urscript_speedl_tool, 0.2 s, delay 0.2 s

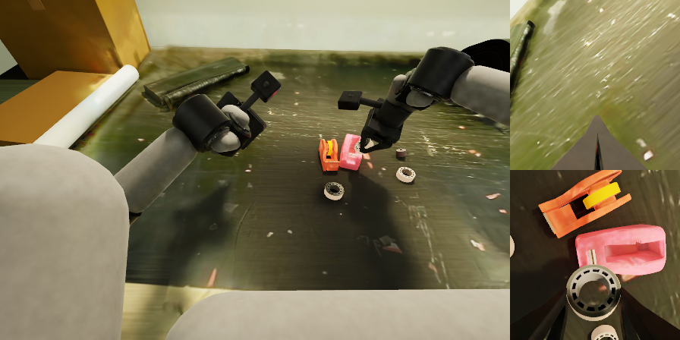R 266 392 471, -14 96 23, 46 -14 87, 41. L -18 336 489, 25 54 80, 69 48 -54, 0. Base. Camera 481, -1 72 70, 100 1 0

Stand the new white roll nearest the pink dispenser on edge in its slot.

speedl(in_tool([0.055, 0.073, -0.016, -0.20, -0.36, 0.01]), a=5) # right
rq_move(167) # right
speedl(in_tool([0.000, 0.000, 0.000, 0.00, 0.00, 0.00]), a=5) # left
rq_move(255) # left
set_base([0.000, 0.000, 0.00])
